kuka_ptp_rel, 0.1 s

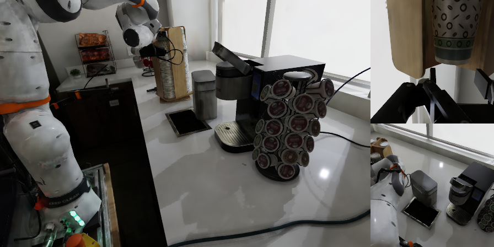R joints 25 10 22 -98 159 163 -164, 557 564 439, 61 79 -4, -79 61 2, 55. Camera 204 -541 495, 33 80 -49, 90 -43 -9

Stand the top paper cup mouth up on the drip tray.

PTP_REL {A1 0.16, A2 0.47, A3 -0.05, A4 0.56, A5 -0.23, A6 0.01, A7 0.01}
GRIP(55.0)
